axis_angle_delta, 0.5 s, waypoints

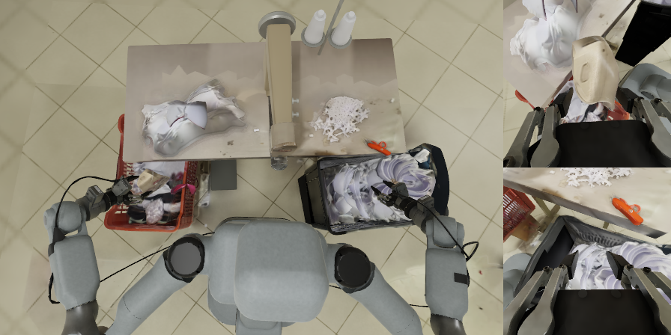R 262 -452 43, 53 30 -79, 49 -87 0, 54. L 201 467 101, 43 -41 -81, -70 -72 0, 71. Camera 122 51 1138, 16 1 -99, 6 -100 0

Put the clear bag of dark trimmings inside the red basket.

right position: 0.0 0.0 0.0; gripper: 5.5
left position: -1.6 4.9 -16.4; rotation: 0.31 0.47 0.82 17.1; gripper: 3.0
